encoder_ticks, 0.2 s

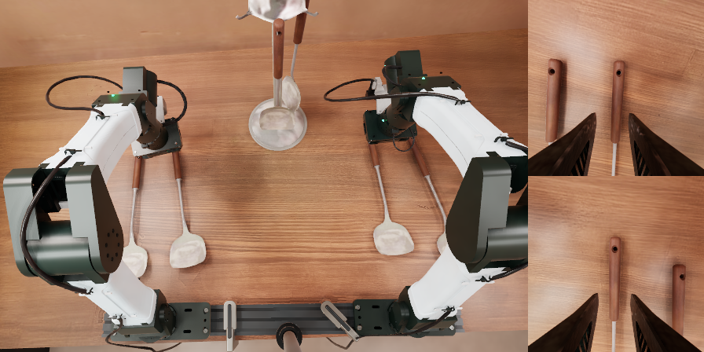R joints 3 112 78 -47 1 -2, 396 -234 61, 18 1 -98, 7 -100 0, 38. L joints 1 110 73 -43 0 -11, 381 261 64, 18 4 -98, 21 -98 0, 37. Camera 50 10 786, 33 3 -94, -2 -100 -4
2082,3317,2940,1511,2059,2024,38,2063,3299,2874,1554,2043,1927,37

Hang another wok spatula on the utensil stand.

2084,3336,2897,1557,2064,2030,38,2060,3315,2833,1595,2046,1931,38
